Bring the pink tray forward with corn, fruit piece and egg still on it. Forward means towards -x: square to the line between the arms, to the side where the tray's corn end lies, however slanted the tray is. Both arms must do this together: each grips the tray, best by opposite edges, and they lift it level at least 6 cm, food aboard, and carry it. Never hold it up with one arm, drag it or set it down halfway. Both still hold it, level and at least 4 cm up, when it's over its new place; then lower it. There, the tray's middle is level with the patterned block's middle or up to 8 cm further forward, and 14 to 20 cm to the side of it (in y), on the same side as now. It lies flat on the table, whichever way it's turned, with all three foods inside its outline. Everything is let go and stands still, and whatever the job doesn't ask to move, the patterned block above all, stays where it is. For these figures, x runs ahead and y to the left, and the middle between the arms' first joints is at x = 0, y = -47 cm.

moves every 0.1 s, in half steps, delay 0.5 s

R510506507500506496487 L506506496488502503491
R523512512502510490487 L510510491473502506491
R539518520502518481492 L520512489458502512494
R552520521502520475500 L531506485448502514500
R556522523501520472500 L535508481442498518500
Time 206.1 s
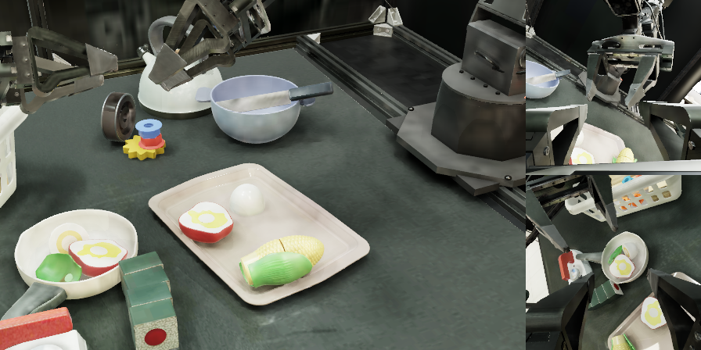C532 R473567403421553470503552585051 L464561399589503545461555574052

R555522524500520470500 L536508479441496520500
R553522524499518469500 L537506477443492520500
R550518520499518469500 L536506479446490524500
R546518519497518468500 L537510481448484527500
R543514517496516470500 L535514481447480531500
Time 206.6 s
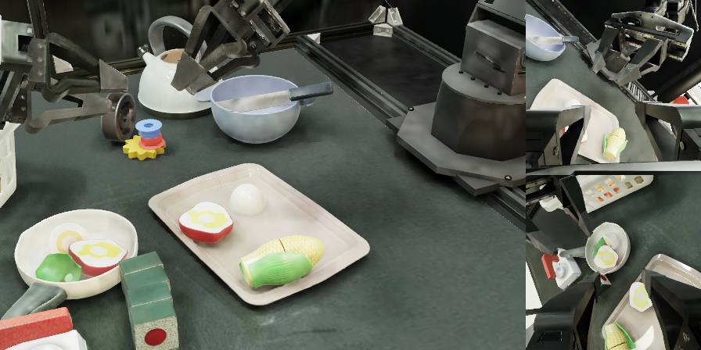C532 R479571407425563481521550584039 L466567396588525540455571555043

R537508514493516471500 L537514481452478533500
R534506517493518471500 L534512482456474535500
R532504517493518471500 L535510481460472537500
R529506518492516468500 L536508479461468537500
R528506517492516470500 L533508480467464540500
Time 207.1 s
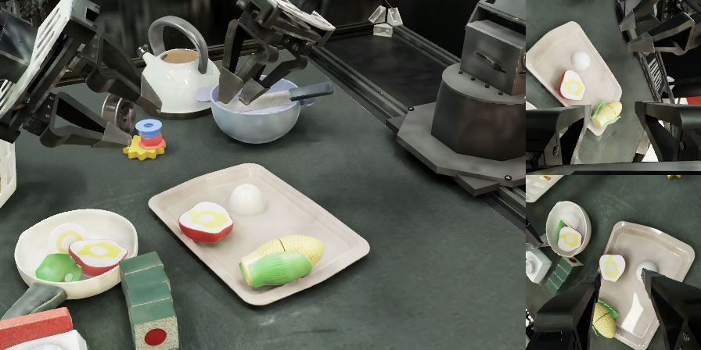C532 R491577413442581491546542578039 L473573392577557529438577513043

R528508515490518469500 L533508480471462540500
R523506512491516472500 L531506481477464536500
R519504511492512474500 L527502484483464532500
R512502508493510482500 L522496490489472524500
R509500504495506487500 L518492493494480517500
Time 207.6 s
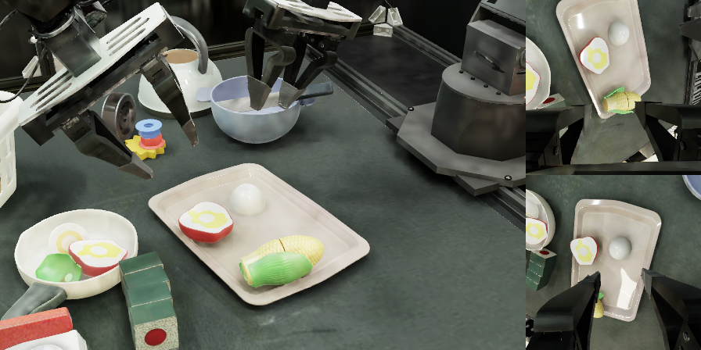C532 R500581417462592493565532569039 L479579387550585518420553471043

R500496500496502494500 L514486498499488508500
R496494498 L509482500
R492492499 L507480503
R495492498 L505478502
R492492499 L505480502
